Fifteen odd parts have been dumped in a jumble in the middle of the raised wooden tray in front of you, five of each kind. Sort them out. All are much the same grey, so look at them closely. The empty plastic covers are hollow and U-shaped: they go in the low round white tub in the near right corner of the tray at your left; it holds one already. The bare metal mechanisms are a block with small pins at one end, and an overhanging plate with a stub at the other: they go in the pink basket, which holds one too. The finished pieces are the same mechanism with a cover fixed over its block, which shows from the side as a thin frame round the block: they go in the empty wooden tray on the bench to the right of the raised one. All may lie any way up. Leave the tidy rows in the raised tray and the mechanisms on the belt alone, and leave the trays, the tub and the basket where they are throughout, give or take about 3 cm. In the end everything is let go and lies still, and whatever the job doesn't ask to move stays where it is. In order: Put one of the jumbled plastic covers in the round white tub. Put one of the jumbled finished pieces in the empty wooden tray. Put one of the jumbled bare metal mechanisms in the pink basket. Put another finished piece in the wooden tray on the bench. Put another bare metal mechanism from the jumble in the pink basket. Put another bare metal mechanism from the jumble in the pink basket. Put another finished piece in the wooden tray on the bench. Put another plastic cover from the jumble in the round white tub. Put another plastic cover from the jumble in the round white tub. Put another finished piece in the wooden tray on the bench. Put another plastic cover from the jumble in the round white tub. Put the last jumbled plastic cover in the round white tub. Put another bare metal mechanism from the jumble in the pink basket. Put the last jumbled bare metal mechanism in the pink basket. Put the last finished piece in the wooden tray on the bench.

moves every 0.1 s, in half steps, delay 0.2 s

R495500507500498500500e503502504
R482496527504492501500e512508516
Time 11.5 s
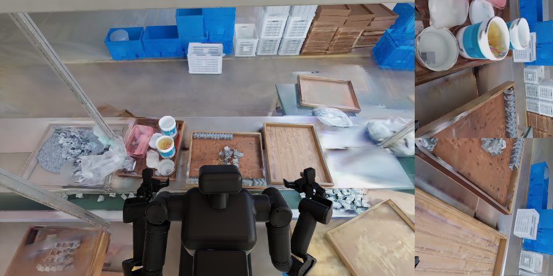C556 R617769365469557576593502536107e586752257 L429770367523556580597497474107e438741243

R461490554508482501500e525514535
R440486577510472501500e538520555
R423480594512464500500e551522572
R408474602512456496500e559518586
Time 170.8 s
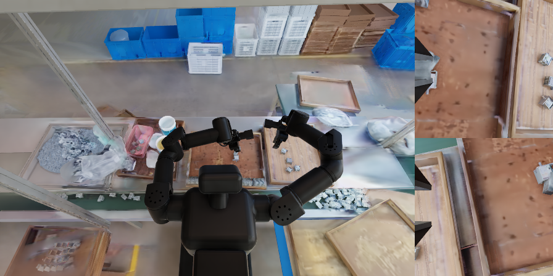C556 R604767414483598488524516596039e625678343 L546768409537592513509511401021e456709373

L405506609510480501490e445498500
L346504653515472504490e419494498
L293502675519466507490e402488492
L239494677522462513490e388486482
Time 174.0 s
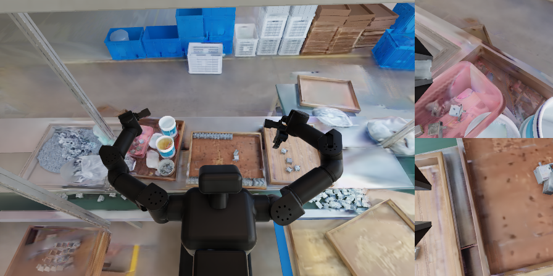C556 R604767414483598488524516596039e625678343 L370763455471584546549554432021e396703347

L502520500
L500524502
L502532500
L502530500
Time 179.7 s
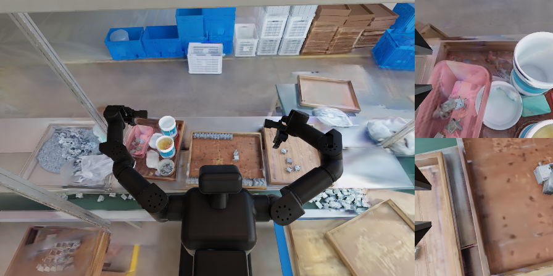C556 R604767414483598488524516596039e625678343 L384755460496592539487538408037e406699357

L822560518497598533500e576518548
L704538501499560518500e546512528
L713540475501564518500e552512527
L783548443506592529500e576516534
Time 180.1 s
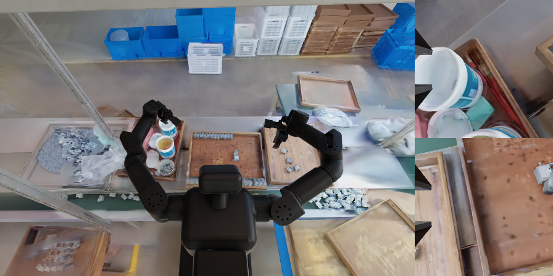C556 R604767414483598488524516596039e625678343 L440764466501593538433529431037e418701366

L733536446502570516500e560514526
L703532422506566513500e555514518
L746536382513588520500e574516520
L701530394505566509500e561514515
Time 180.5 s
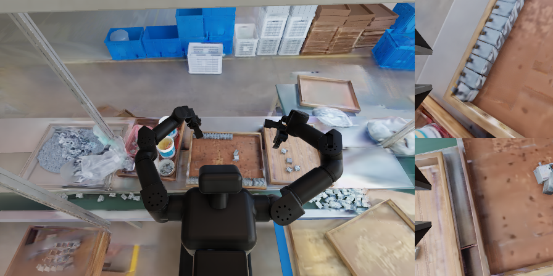C556 R604767414483598488524516596039e625678343 L482771457505591542405517474037e430704371

L655522395507556509500e550512509
L673518366514572512500e564514509
L698518330511580506500e574516508
L627512371510556503500e551510503
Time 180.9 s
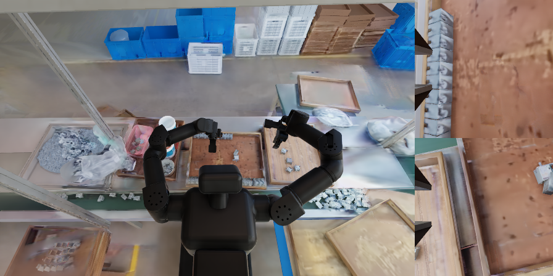C556 R604767414483598488524516596039e625678343 L527776430520588542405507530037e442706373

L569506419506532501500e531506502
L525504466500512502500e512504500
L505502493
L502500500
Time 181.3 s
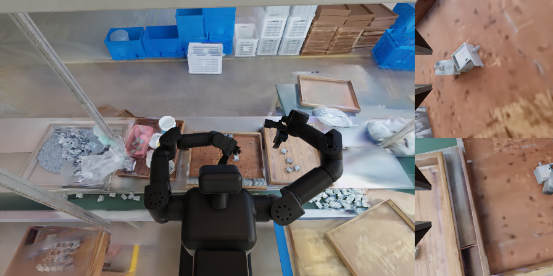C556 R604767414483598488524516596039e625678343 L544777412529587540416503555037e450707374

hold
hold
L505510503
L509522509
L510528511
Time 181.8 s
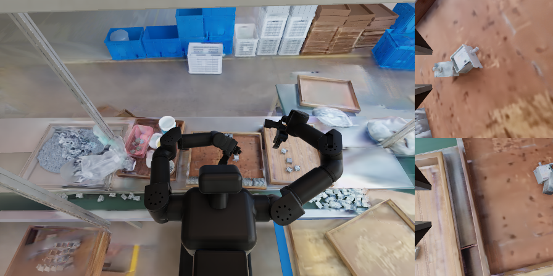C556 R604767414483598488524516596039e625678343 L545777412529587540416503555037e452708374

L510528511
L507522509
L503516506
L500510502
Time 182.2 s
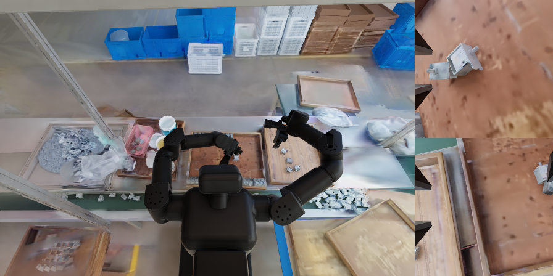C556 R604767414483598488524516596039e625678343 L547782415530587540416504554037e455709374

L503516506
L507524509e511520494
L505528509e513524494
L509524507
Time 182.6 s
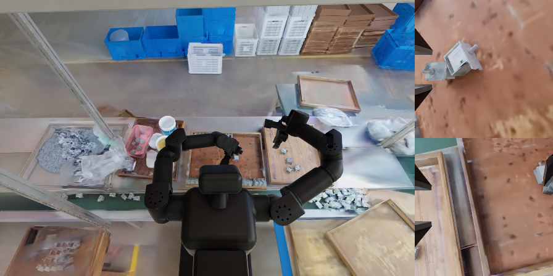C556 R604767414483598488524516596039e625678343 L547785416529587540416503555037e457711373

L509522509
L507526509
L503520506500498500472
L500508502500498500472
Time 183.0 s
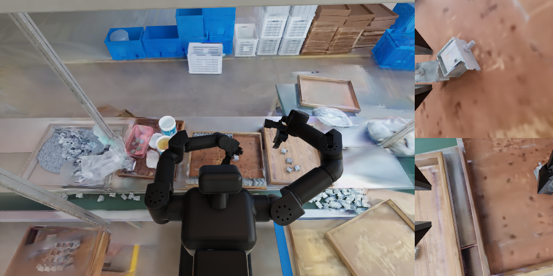C556 R604767414483598488524516596039e625678343 L549790418530587540416504555037e460713372

L498502500500500500482
L498502500500500500489
L500502500500500500489
L498502500500500500489
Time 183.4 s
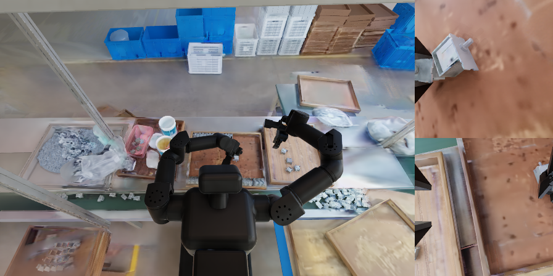C556 R604767414483598488524516596039e625678343 L549791419529587540416504554022e461714372

L498492500
L500482500
L500472502
L501468504
L489446506502492500490
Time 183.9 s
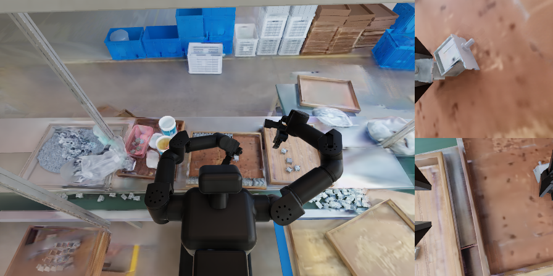C556 R604767414483598488524516596039e625678343 L549788418529587540416504554022e460713372

L477424505502486502490
L465414509502478502490
L455416511502472502490e458490502
L451418509502472502490e458492500
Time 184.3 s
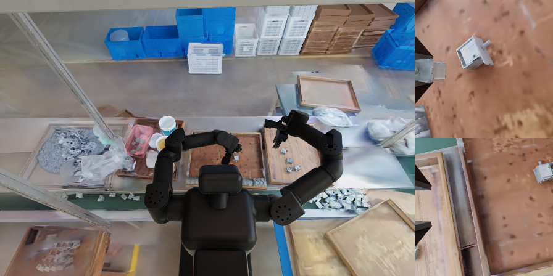C556 R604767414483598488524516596039e625678343 L544776419523587543411501545022e455710373

L452420507502472500490
L474452504502484500490
L496480503
L502496500
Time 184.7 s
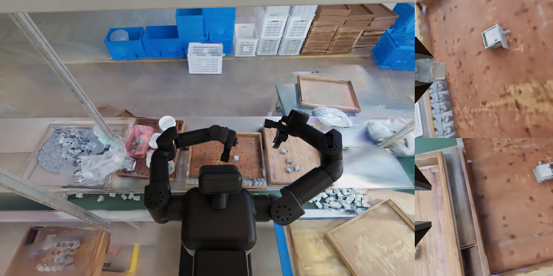C556 R604767414483598488524516596039e625678343 L535763420513587547404499528022e449708374

L502496500
L502496502
L502496502
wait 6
L486500512500498500490e492500499
L448504544502490500490e471496498
L391506586502480500490e443492494
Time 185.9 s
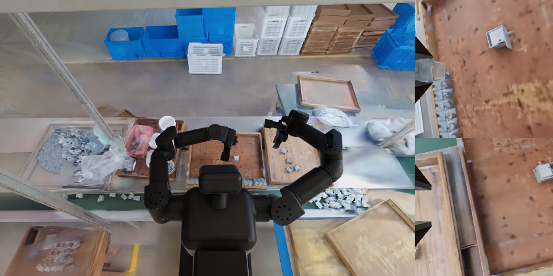C556 R604767414483598488524516596039e625678343 L535762421513587547404499528022e446707373

L331506617504470501490e419488487
L275502633504462501490e400484478
L225498628504458501490e388480466
L184492608504452501490e380478453
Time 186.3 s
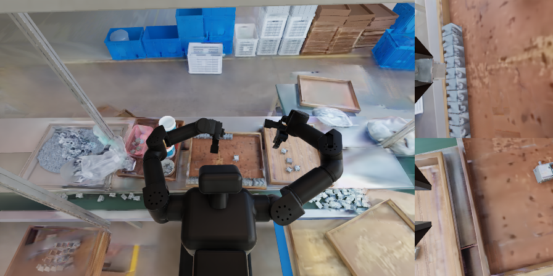C556 R604767414483598488524516596039e625678343 L503763442505586550401499510022e433705371

L306492554502470502490e431486470
L293488534504470501490e432486461
L222484518504462499490e409482440
L271486511502466502490e431486453
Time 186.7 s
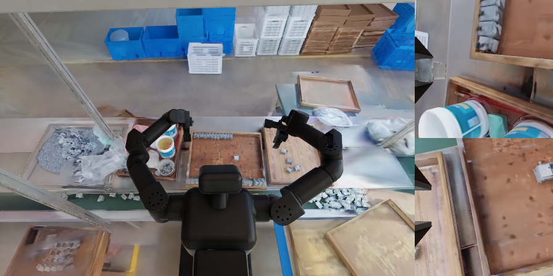C556 R604767414483598488524516596039e625678343 L457762457493585552401500487022e414702363

L300486484502470498490e443488452
L255484456501466496490e430486433
L299486462502468502490e446488447
L346488453502476498490e461490453
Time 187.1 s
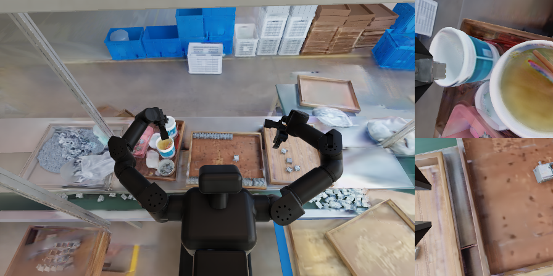C556 R604767414483598488524516596039e625678343 L402759454480585549408501460022e401699353

L335490435501476496490e458492445
L315488424502470500490e457492441
L405492455502484498490e477494467
L463498483500494500490e492498489
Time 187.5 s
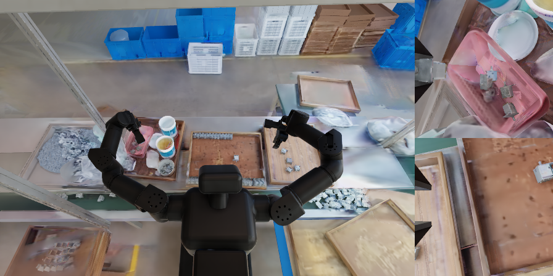C556 R604767414483598488524516596039e625678343 L370756443473584547417503445022e392697342

L491502495
hold
hold
L498504498
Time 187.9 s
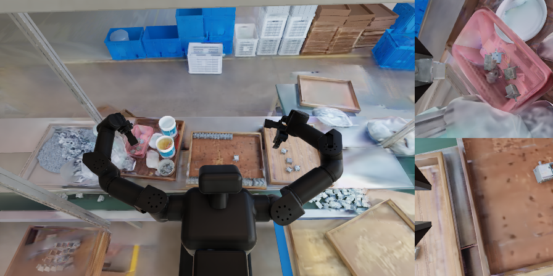C556 R604767414483598488524516596039e625678343 L366756441472584546418503443021e389697339

L498504498
L500502498
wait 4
L498512498
L500524498
L500532498500502500490
L500532498
L499532496498504500490
L500532498
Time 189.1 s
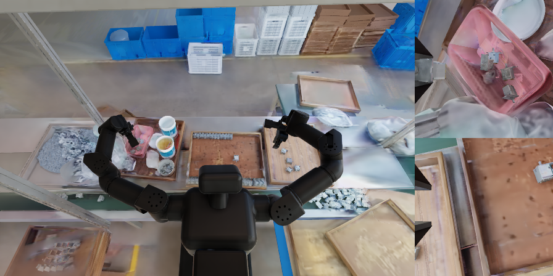C556 R604767414483598488524516596039e625678343 L366761441472584547418504443021e389698339

L500532498
L502522500
L502522498
L502526500500504500490
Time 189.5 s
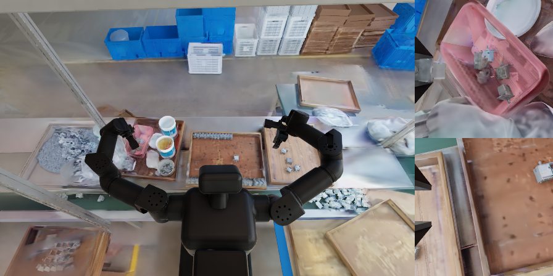C556 R604767414483598488524516596039e625678343 L365766440473584546417504445021e390700339

L502532498
L500532500
L502532500
L502534498498504500490
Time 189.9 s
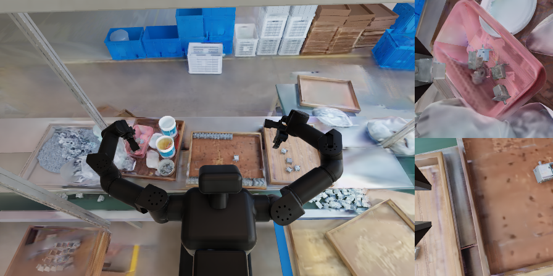C556 R604767414483598488524516596039e625678343 L365772441474584547416504446021e390701339

L500534498
L500520498
L502520498
L502526500500502500490
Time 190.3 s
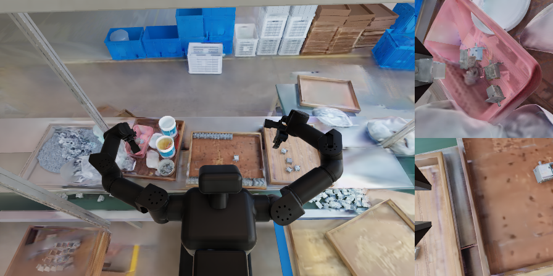C556 R604767414483598488524516596039e625678343 L365777440474585547415504447021e391703340

L502534498
L500532498500502500490
L500532498
L500532498500504502490
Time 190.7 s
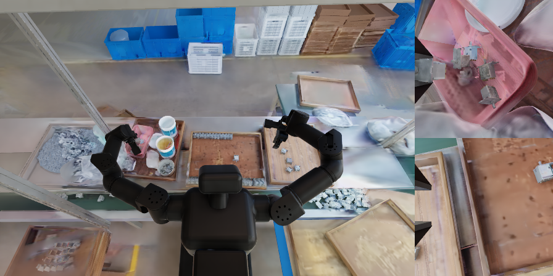C556 R604767414483598488524516596039e625678343 L366782440475584548415504448021e391705341

L502534498
L502522498
L502522500
L500526500498502500490
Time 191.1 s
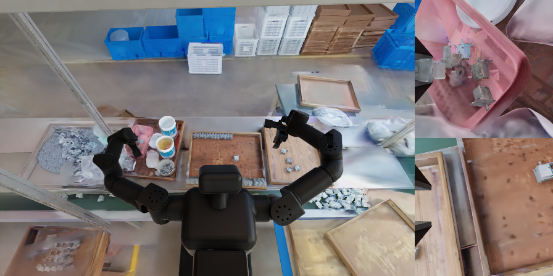C556 R604767414483598488524516596039e625678343 L366788440475584548414504450021e392707341

L502534498
L500532498500502500490
L500532498
L499532496498504500490
